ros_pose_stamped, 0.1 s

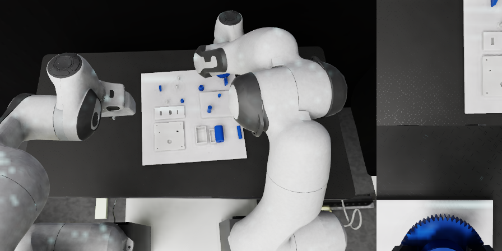R 623 -187 62, 0 -2 -100, 4 -100 2, 32. L 352 204 267, 1 0 -100, 2 -100 0, 31. Camera 15 -39 1057, 35 0 -94, -4 -100 -1
right_pose: {position: {x: 0.6232, y: -0.1869, z: 0.0623}, orientation: {x: 1.000, y: 0.018, z: 0.000, w: 0.010}}
right_gripper: {position: 0.0322}
left_pose: {position: {x: 0.3515, y: 0.2040, z: 0.2674}, orientation: {x: -1.000, y: -0.011, z: -0.004, w: 0.000}}
left_gripper: {position: 0.0309}

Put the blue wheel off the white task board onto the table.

right_pose: {position: {x: 0.5929, y: -0.2522, z: 0.0811}, orientation: {x: 1.000, y: 0.015, z: -0.005, w: 0.003}}
right_gripper: {position: 0.0000}
left_pose: {position: {x: 0.3855, y: 0.1444, z: 0.2120}, orientation: {x: -1.000, y: -0.017, z: 0.010, w: -0.005}}
left_gripper: {position: 0.0328}
